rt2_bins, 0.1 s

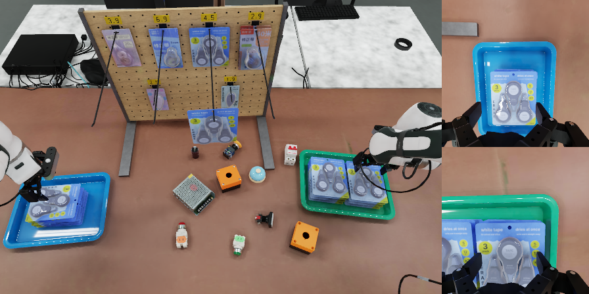R 496 -546 85, 0 1 -100, -12 -99 -1, 89. L 384 545 186, 0 0 -100, -100 -8 0, 89. Camera -4 -2 1010, 55 0 -84, 0 -100 0

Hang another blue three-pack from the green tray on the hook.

0 128 128 128 128 128 128 0 128 128 128 128 128 128 2
